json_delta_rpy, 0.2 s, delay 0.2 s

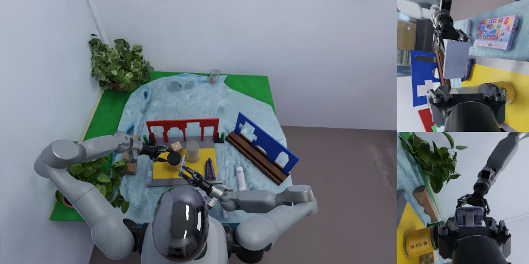R 385 52 233, 51 85 13, 11 -22 97, 67. L 463 114 232, 7 -79 -61, -20 59 -78, 87. Camera -132 -40 1397, 55 1 -84, 2 -100 1

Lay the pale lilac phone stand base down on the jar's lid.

{"right": {"position": {"x": 3.5, "y": 3.1, "z": -3.7}, "rotation": {"roll": -4.5, "pitch": -0.2, "yaw": 0.4}, "grip": 0.26}, "left": {"position": {"x": 10.9, "y": 5.5, "z": -10.0}, "rotation": {"roll": 3.8, "pitch": 1.3, "yaw": 1.8}, "grip": 0.86}}
